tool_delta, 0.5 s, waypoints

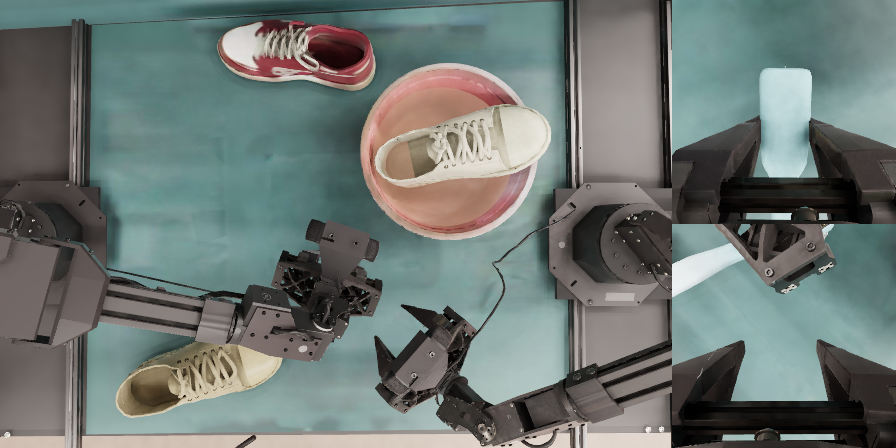R 88 746 -127, -50 74 45, 66 -1 75, 56. L -5 786 -29, 9 90 43, 95 4 -30, 30. Camera 854, 0 100 3, 100 0 0

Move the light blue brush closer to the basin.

R483502491484508515501 L509522507507504479470
